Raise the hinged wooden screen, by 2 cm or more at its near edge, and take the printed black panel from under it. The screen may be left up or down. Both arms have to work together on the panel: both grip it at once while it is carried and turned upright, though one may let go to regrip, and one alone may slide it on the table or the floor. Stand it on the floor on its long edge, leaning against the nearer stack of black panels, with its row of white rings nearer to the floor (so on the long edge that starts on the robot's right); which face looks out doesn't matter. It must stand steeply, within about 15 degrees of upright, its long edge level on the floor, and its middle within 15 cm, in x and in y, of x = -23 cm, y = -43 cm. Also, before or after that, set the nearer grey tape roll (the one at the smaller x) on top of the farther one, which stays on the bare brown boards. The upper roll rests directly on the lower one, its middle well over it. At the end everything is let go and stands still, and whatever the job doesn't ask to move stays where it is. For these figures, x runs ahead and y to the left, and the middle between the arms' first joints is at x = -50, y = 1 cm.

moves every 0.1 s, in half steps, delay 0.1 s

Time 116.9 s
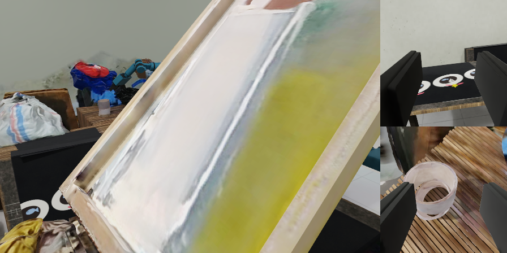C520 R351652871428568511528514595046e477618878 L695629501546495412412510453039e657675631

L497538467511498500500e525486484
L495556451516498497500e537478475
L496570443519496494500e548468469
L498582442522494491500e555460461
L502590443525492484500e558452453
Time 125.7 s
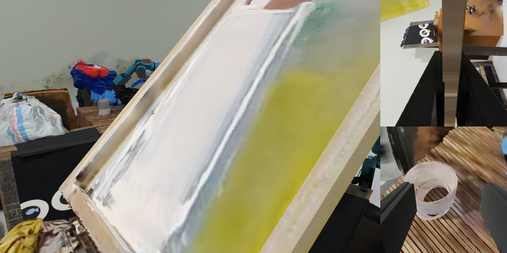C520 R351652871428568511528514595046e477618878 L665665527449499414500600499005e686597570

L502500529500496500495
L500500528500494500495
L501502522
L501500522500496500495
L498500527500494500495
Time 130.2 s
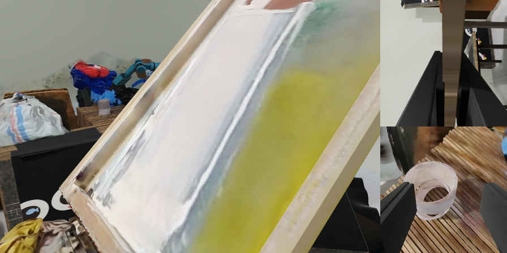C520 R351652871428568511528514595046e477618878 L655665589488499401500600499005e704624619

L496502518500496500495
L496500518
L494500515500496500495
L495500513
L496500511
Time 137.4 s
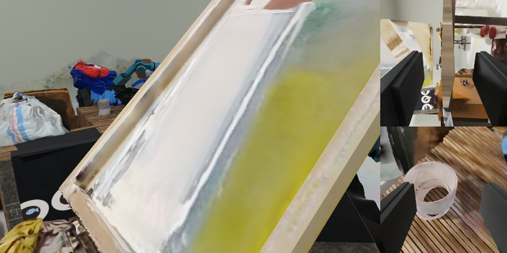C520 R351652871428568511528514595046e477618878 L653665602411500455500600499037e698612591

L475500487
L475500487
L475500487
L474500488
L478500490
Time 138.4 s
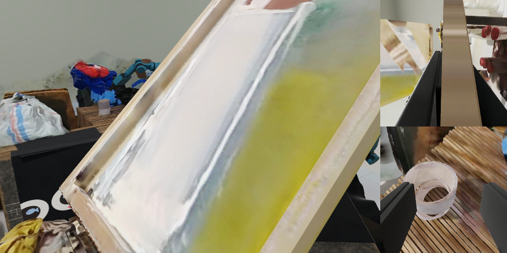C520 R351652871428568511528514595046e477618878 L644665598411499455500600499006e695612585

L500500500500500500495
L500500500500500500495
L496500511500498500495
L490500522500494500495
L489500524500494500495
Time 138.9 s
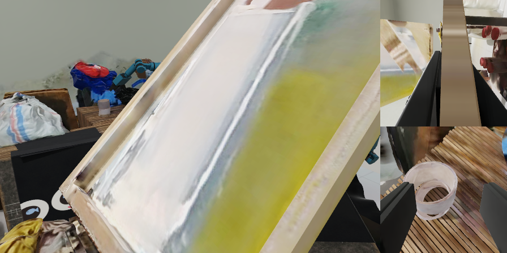C520 R351652871428568511528514595046e477618878 L644665599411499454500600499006e696611586

L491500524500494500495
L490500526501494498495
L488498526500494500495
L488500526500494500495
L491500524500494500495
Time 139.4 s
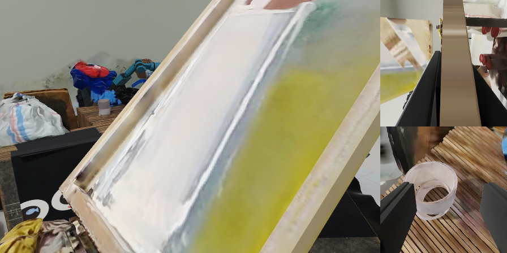C520 R351652871428568511528514595046e477618878 L641665605414500449500600499006e699613593

L489500524500494500495
L489500524500494500495
L488500526500494500495
L488500526500494500495
L487500525500494500495
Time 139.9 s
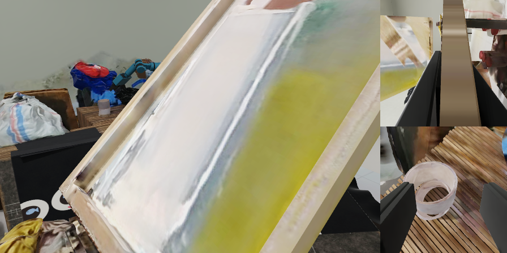C520 R351652871428568511528514595046e477618878 L638665612417500444500600499006e702615601

L487500523500494500495
L489500524500494500495
L489500524500494500495
L487500523500494500495
L485500522500494500495
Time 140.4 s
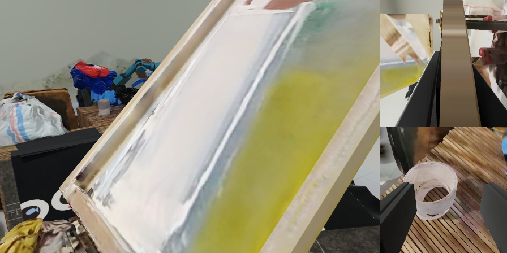C520 R351652871428568511528514595046e477618878 L634665618420500440500600499006e705617609

L485500524500494500495
L485500524500492500495
L485500522500492500495
L485500522500494500495
L485500522500494500495
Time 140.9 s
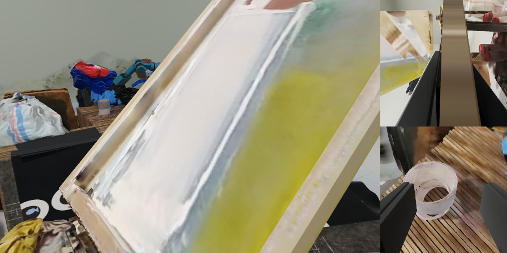C520 R351652871428568511528514595046e477618878 L631665624424500435500600499006e706620618

L485500522500494500495e497522526
L483500522500494500495e495524526
L480502520500494500495
L480500520500492500495
L480500520500492500495
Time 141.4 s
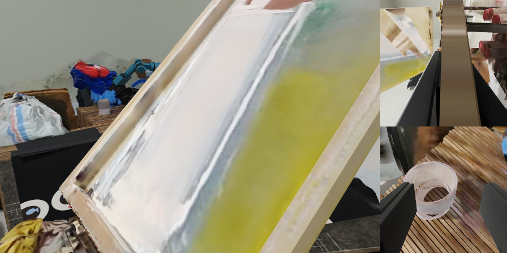C520 R351652871428568511528514595046e477618878 L627665629427500431500600499006e706623626

L480500520500494500495
L480500518500494500495e494522528
L482500519500494500495e491522529
L482500519500494500495
L480500518500492500495
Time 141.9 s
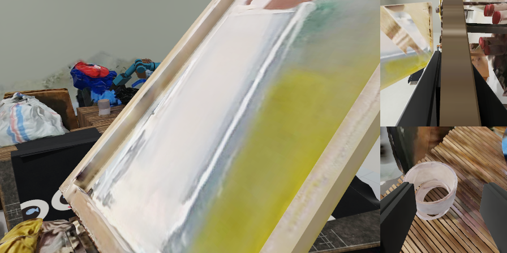C520 R351652871428568511528514595046e477618878 L622665634432500427500600499006e705628634

L477500517500492500495
L477500517500494500495
L477500515500494500495
L477500515500492500495
L477500515500492500495
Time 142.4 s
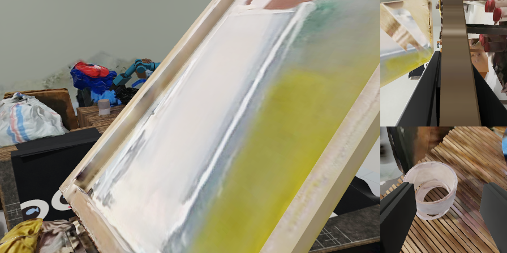C520 R351652871428568511528514595047e477618878 L615665639437500423500600499006e702631645

L477500515500492500495
L479502516500494500495
L488502508
L489500507500496500495
L484500509500494500495
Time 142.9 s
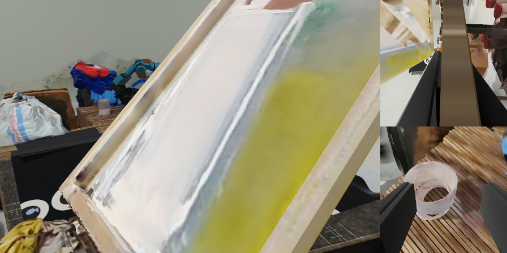C520 R351652871428568511528514595047e477618878 L611665643441500419500600499006e700634654

L482500508
L485500507500496500495
L486500508500494500495
L486500508
L487500506
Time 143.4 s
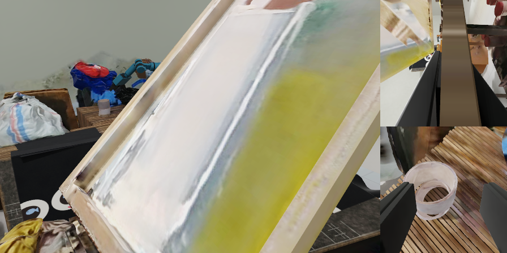C520 R351652871428568511528514595047e477618878 L606665645444500417500600499006e697636660

L490500505500496500495
L492500505
L492500504
L492500504500498500495
L492500504
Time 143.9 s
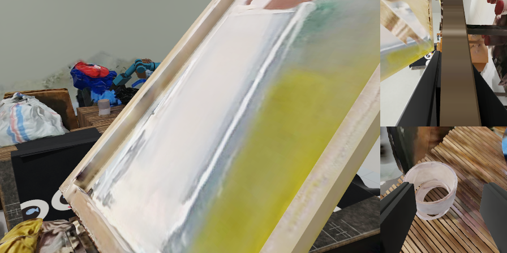C520 R351652871428568511528514595047e477618878 L604665646446500416500600499006e695637664

L493500502500498500495
L495500502
L495500502
L495500502500498500495
L497500503
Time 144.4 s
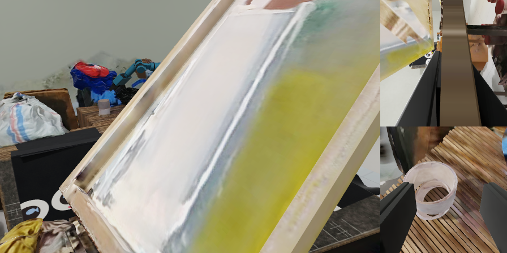C520 R351652871428568511528514595047e477618878 L603665647447500415500600499006e694638666

L497500503
L495500502500498500495
L495500502
L495500502
L497500503
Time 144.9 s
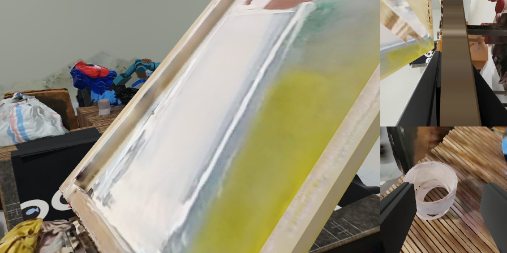C520 R351652871428568511528514595047e477618878 L601665647449500414500600499006e693639668

L497500503500498500495
L495500502
L496500500
hold
hold
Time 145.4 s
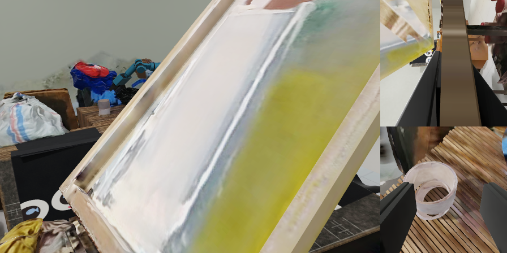C520 R351652871428568511528514595047e477618878 L600665648449500414500600499006e692639669

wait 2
L500500500500498500540
L500500500500498500540
L500500500500500500540
L500500500500500500540
L500500500500500500525
L500500500500500500510
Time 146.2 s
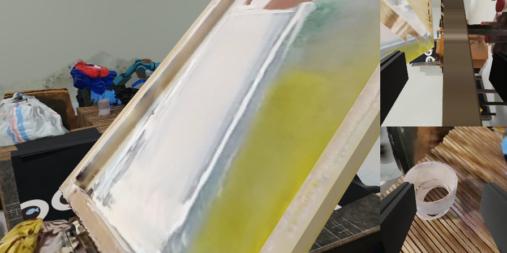C520 R351652871428568511528514595047e477618878 L600665648450500414500600500066e692639669

hold
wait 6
L518502509501502496500e508488495
L567502527502506488500e531460480
L628496547503512480500e555422461
L675476556504518472500e568392444
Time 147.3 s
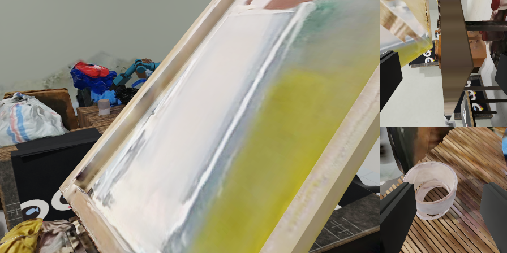C520 R351652871428568511528514595047e477618878 L610665652448503415506600500071e696633666

L700446553507522469500e566372431
L699418538509524471500e556368425
L676402520510522474500e540378427
L634408507510518480500e524402441
L578438501507512488500e512438462
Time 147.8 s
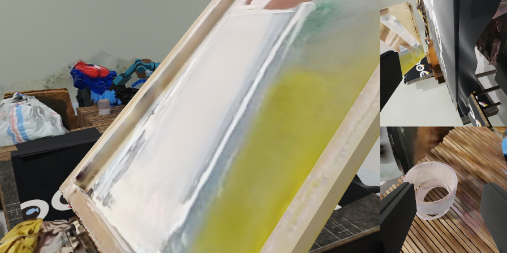C520 R351652871428568511528514595047e477618878 L658647661436523426530595503071e710605650

L528474500504504495500e504476484
L504494500
L500500500
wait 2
L501504498496502499500e501500498
L505514493489506490500e500498496
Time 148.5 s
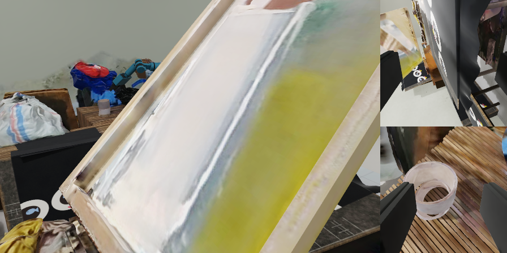C520 R351652871428568511528514595047e477618878 L665641661434527430534594504071e711597645

L510528485480512480500e501492492
L515542476472518472500e500486487
L520552463465522463500e501484485
L528560448457524454500e502480484
L536562432450526450500e499476485
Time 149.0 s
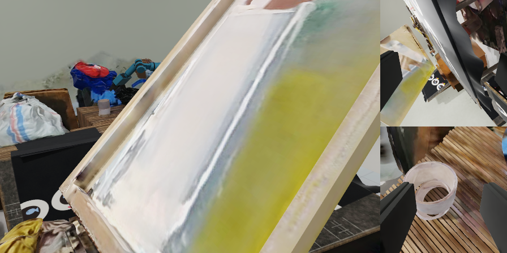C520 R351652871428568511528514595047e477618878 L668652655431527433555580475071e711595643

L544560416445526446500e499474485
L552556400442524442500e499472487
L556546384441522442500e497470486
L558532372441520442500e497468486
L559518364442518442500e496468488
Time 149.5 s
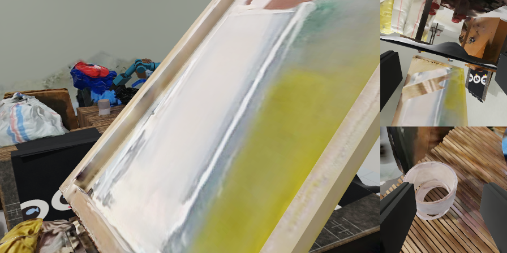C520 R351652871428568511528514595047e477618878 L680666632431529434572526436071e711588640

L556502361444516445500e496468488
L553486364447514448500e495470490
L545476374451510454500e494472493
L537468388459508461500e495476496
L530468409467506469500e495480496
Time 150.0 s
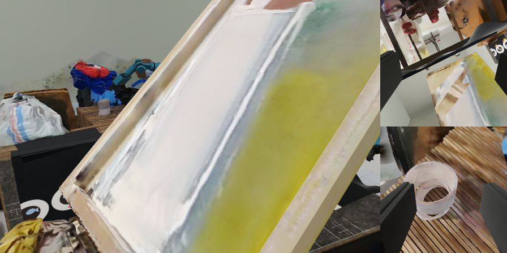C520 R351652871428568511528514595047e477618878 L695665594437528428556452432071e710580637

L521472433474502478500e497486497
L510482461485500488500e498492499
L505494487495500496500e498496499
L501500496
hold
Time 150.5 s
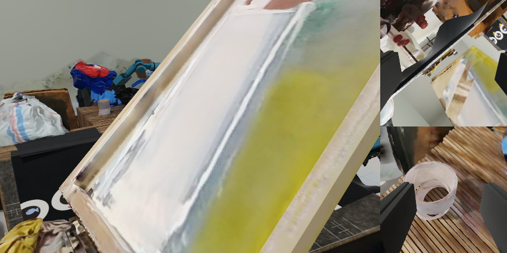C520 R351652871428568511528514595047e477618878 L699660582439525425546434441071e709578636

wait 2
L498508482496502494500e500508494
L492532429481506482500e503534482
L482552363462510469500e504568467
L471554308449508460500e501590456
L463534273441500457500e495598449
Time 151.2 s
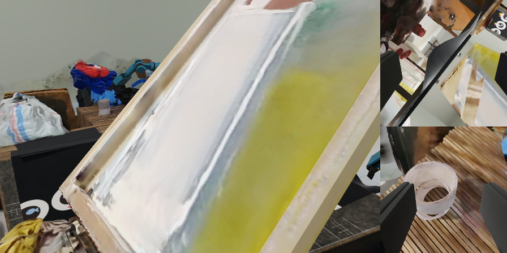C520 R351652871428568511528514595047e477618878 L698667567440523424534421449071e710584632

L461502266441492459500e488598446
L468474288445486465500e484588451
L478462334456486475500e483570460
L488470400475490487500e486544474
L495486462491496497500e495516490
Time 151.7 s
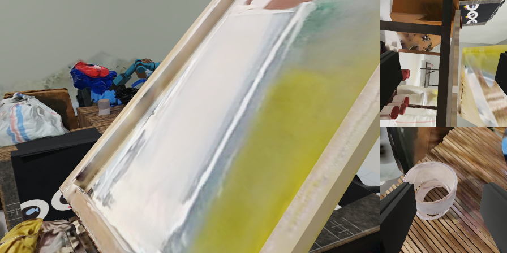C520 R351652871428568511528514595047e477618878 L691666509452502412501400498071e706608620

L500498494
hold
hold
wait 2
R495512456496492500500e496508492
R492546337487474501500e489530472
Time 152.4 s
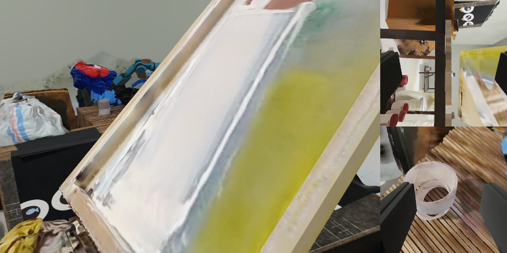C520 R351652870428568510527515595047e477619877 L691665507453500412499400500071e706610618

R514588192476454502500e482558444
R519566281483468500500e489542462
R565576234474460497500e491554450
R552550302479470499500e496540464
R616572215467458490500e496562441
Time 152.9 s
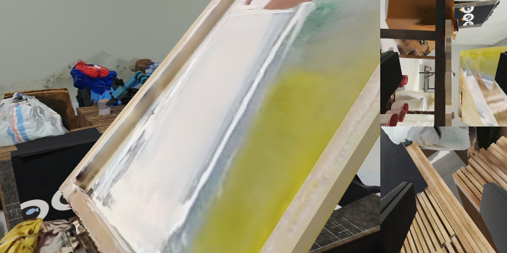C520 R358669807430566473496534594047e474630867 L691665507453500412499400500071e706610618

R587542300475470493500e500544460
R654548241465460485500e507564441
R610522325472474490500e508544462
R662522293467466486500e514554450
R695500280458464482500e522560446
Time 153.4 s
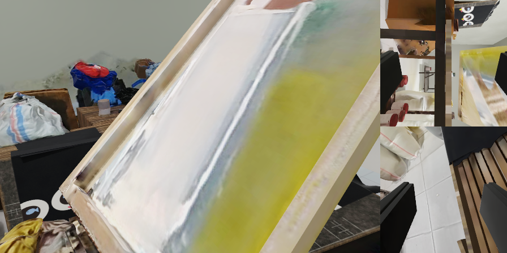C520 R389679749450558436474560576047e475643854 L691665507453500412499400500071e706610618

R668498330468470482500e519550454
R564496443488490491500e509520482
R512500492
hold
hold
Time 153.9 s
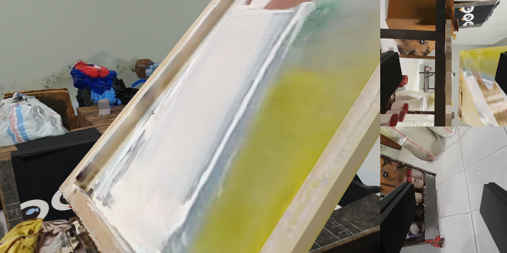C520 R414679722466550420470575559047e478652845 L691665507453500412499400500071e706610618

hold
R523508472496496499500e501508485
R587524398489486490500e504526450
R680538315478472479500e510546404
R768532260467458469500e525558369
R681518352480472480500e519536415
R716494356477470476500e530536402
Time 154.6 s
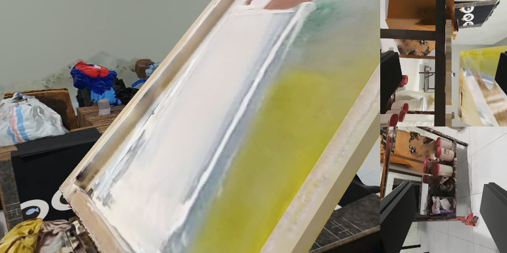C520 R452685686491538408472588539047e481660827 L691665507453500412499400500071e706610618

R828466312465458463500e554546360
R738474375477468475500e541530400
R726454409479470477500e546520406
R787420404472464466500e564522385
R701444442482472479500e546514423
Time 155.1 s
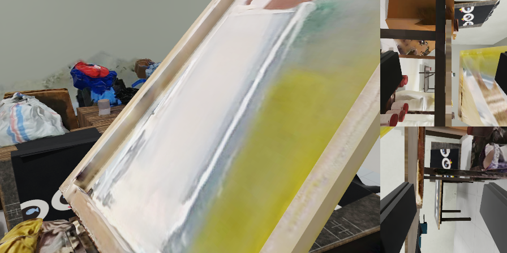C520 R507678655521516404486598514047e490667804 L691665507453500412499400500071e706610618

R639452470486480486500e533504446
R619454478488484485500e530504454
R570474490494490493500e518502475
R511494498
hold
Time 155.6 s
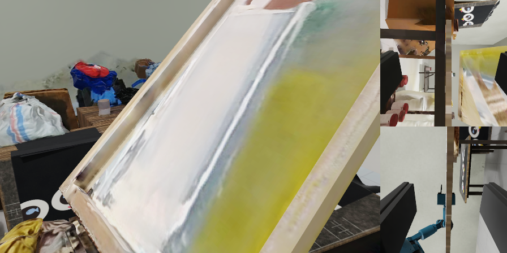C520 R549665645541499409501600499047e500669788 L691665507453500412499400500071e706610618

hold
hold
R504500489500500500493 L489498496500500500468
R508500477501500498493 L478498490500500500468
R514500473 L473500488500500500480
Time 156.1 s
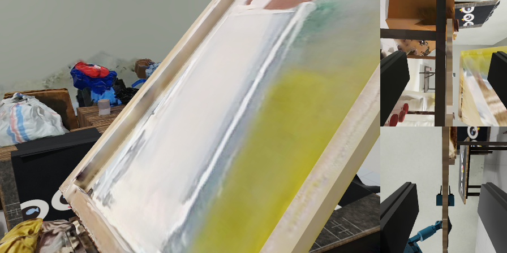C520 R548666644540500409501600500042e501669787 L690666506453500412500400500052e706610618

R513498475 L474500488498500499494
R511500476 L476498489
R510500478 L478498490
R510498480 L479500492
R509498482e514500484 L483500494
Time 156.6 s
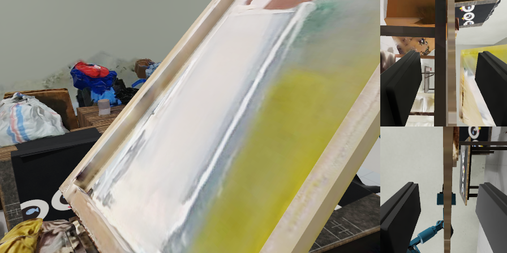C520 R551666638540499409501600500040e503668781 L684666503453500412499400500040e706610618

R506500489e514504492 L491498497
R503498491501502498495 L491498495
R504498489 L488500493
R507498488e493488485 L485500494
R507500488e485484484 L487500495
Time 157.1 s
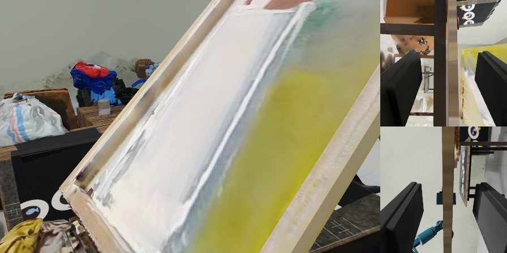C520 R553665634540499408502600500036e507669778 L681666502453500412499400500040e706610617

R508504490 L489500494
R505500491 L491500495
R505498491 L491500497
R505500493 L492500497
R503500492 L494500498
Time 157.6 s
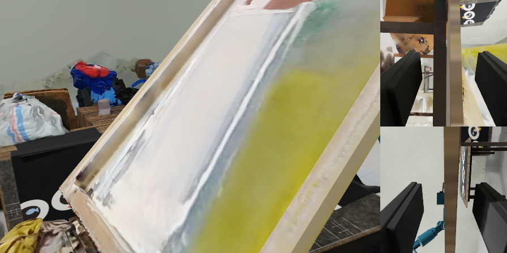C520 R554666632540499408502600500036e506667776 L678666501453500412499400500040e705610617

R503500492 L494500498
R502500494 L494500498
R503500497 L494500498
R501500496 L495498496
R502500494 L494498498
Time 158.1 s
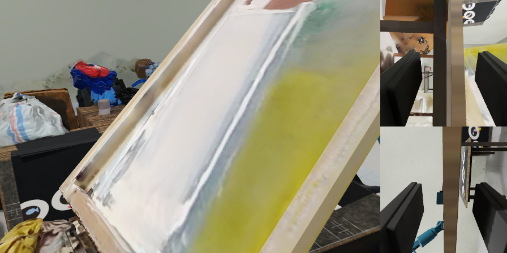C520 R554666630540499408501600500036e507666774 L677666500453500412499400500040e705610616

R504500495 L494500498
R503498497 L494500498
R501498496 L496500499
R502500494 L496500499
R502500494 L494500498
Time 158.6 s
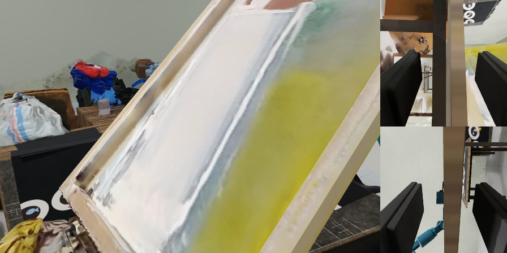C520 R555666629540499408501600500036e507666773 L676666499453500412499400500040e705610616

R501500496 L494500498
R501500496 L495500496
R501500496
R501500498500500500464 L498500499501500498460
R500500500500500500464 L500500500501500498460
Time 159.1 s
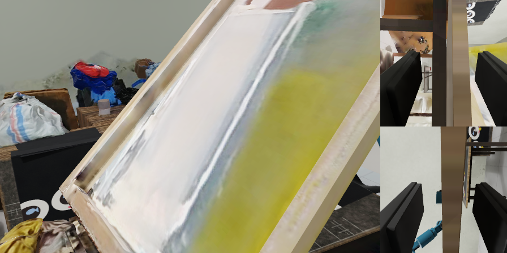C520 R555666628540499408501600500036e507665772 L675666499453500412499400500040e705610616

R500500500500500500476 L500498500500500500472
R500500500500500500492 L500500500500500500488
R500500500500500500495 L500500500500500500495
R502498501500500500495 L500500500500500500495
R502500501500500500495 L500500500500500500495
hold
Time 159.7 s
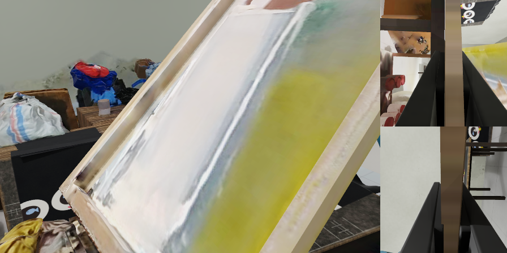C520 R555666628540500408501600500006e507665772 L674665499453500412499400501006e705610616

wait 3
R483480505 L480480503500502500495
R467460509 L460462504499504502495
R469466508497502501495 L460468504499506502495
R476480506 L469482503
R478486507 L473488503502504501495
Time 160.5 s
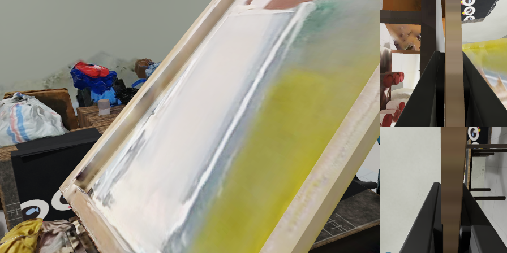C520 R550662630539500408502600501006e504664774 L668661499452501413498400500006e706606617

R476488506499502502495 L473488503
R479486505 L473488503499504502495
R479486505 L473486503
R478486507499502502495 L474486501500504500495
R476486506e498504512 L473486503
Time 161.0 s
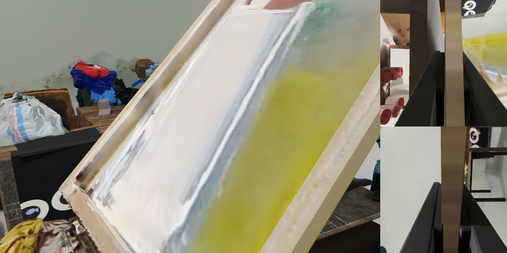C520 R545659631538501408502600501006e501664776 L661658500449501414498400500006e706604617

R478488507497504501495 L471488502502504501495
R476490506 L471492502
R478492507e478492509 L471492502499504502495
R476492506499502502495e476490508 L473492505
R476492506 L471492502500504500495
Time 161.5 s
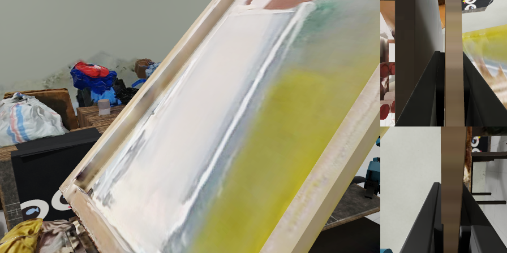C520 R539657633536500407502600501006e499664778 L654656500446502416498400500006e706602616

R478490507 L471490502
R478490509499502502495 L471490502499504502495
R478492507e496504511 L473492503
R478492507497504501495 L471492502502504501495
R478490509 L471490504
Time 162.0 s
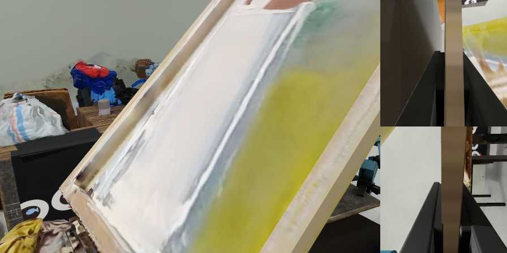C520 R533655635535501406502600501006e495663781 L647654501444501417498400500006e706602616

R478490509e481492510 L471490504500504500495
R478492507499502502495e479490509 L471494502499506502495
R480492508 L471494502
R479492509499504502495 L471492502500504500495
R476492508 L471490504
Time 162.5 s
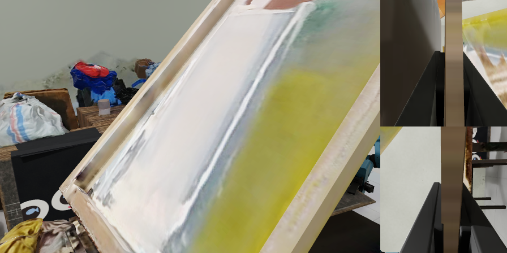C520 R528653637532501405502600501006e493662783 L640652502441502419498400500006e706601614

R478492507e484492509 L471490502502504501495
R485494505 L482494502
R487494506499502502495 L482496502
R484494509 L475494504499504502495
R481492510499504502495 L471492504
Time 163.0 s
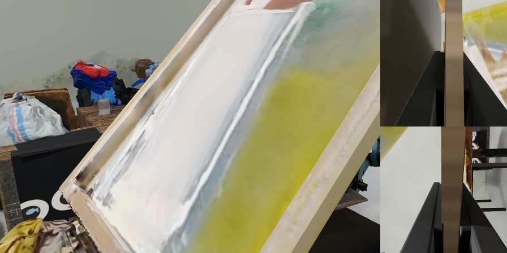C520 R523652639531501405503600502006e491662786 L634651502439502421497400499006e706601613

R479492509 L471492502500504500495
R479492509e485494512 L471492502
R479492509497502501495 L471492502500504500495
R479492509 L471492504501506503495
R482494508499504502495 L471492502
